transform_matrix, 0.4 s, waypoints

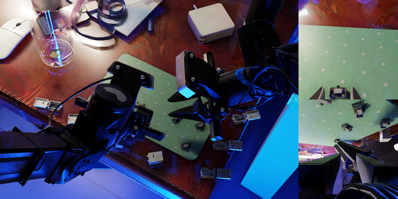R 381 -60 55, -1 82 -57, -100 -1 0, 26. L 402 14 22, 74 -34 -58, -42 -91 0, 26. Camera 0 1 704, 52 -2 -85, 1 -100 3
right matrix: 0.009 -1.000 -0.007 0.381 -0.569 -0.011 0.822 -0.060 -0.822 -0.004 -0.569 0.055; gripper: 0.026
left matrix: 0.530 -0.420 0.737 0.402 -0.243 -0.908 -0.342 0.014 0.812 0.003 -0.583 0.022; gripper: 0.026

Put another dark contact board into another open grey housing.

right matrix: 0.007 -1.000 -0.011 0.380 -0.569 -0.013 0.823 -0.060 -0.823 0.000 -0.569 0.054
left matrix: 0.518 -0.423 0.744 0.405 -0.237 -0.906 -0.350 0.013 0.822 0.005 -0.569 0.016
